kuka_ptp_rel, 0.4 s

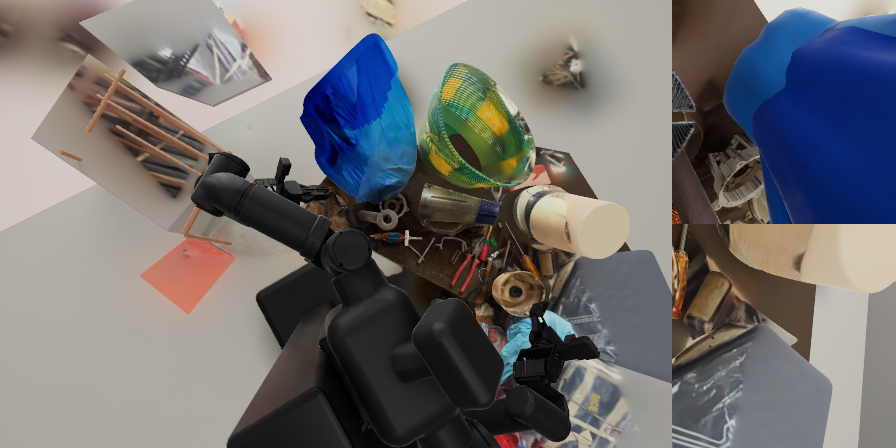R joints 1 -18 -9 -142 -47 81 -24, 481 -232 229, 81 10 -58, 13 -99 1, 108. L joints 96 56 6 -101 91 -46 -45, 65 442 105, 85 -30 -44, 1 -82 57, 9. Camera -27 213 1210, 6 11 -99, 88 -47 0

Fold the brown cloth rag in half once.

L: PTP_REL {A1 -15.20, A2 0.42, A3 -5.95, A4 14.43, A5 7.55, A6 12.12, A7 -10.35}
L: GRIP(0.0)
